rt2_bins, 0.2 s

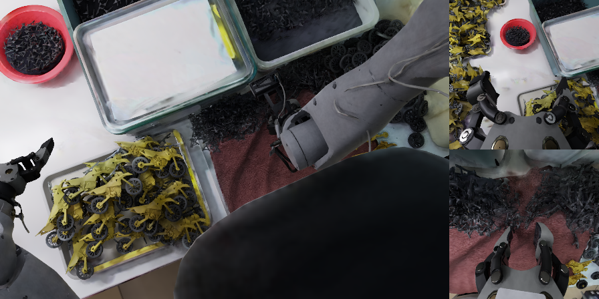R 350 -184 25, 43 -7 -90, 9 -99 12, 44. L 457 348 211, 80 -22 -56, -27 -96 -1, 121. Camera 194 29 944, 14 -6 -99, -37 -93 0

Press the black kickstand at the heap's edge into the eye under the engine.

0 127 126 128 128 128 128 160 128 128 128 128 128 128 0
